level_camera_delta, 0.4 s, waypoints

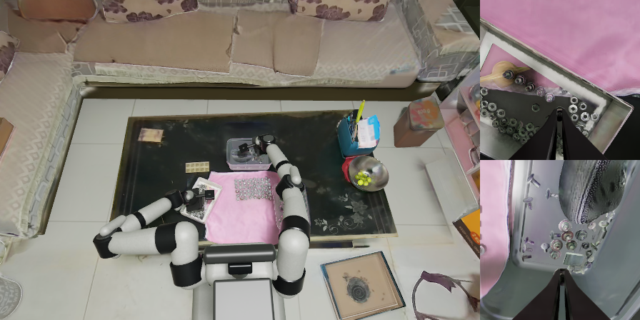R 115 1264 756, -1 99 10, -26 -10 96, 4. L -171 1283 474, 35 94 5, 11 1 -99, 5. Camera 1345, 1 87 49, 100 -1 0

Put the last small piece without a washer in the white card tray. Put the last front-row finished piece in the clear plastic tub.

R493525503503508500496 L494520503501500501495
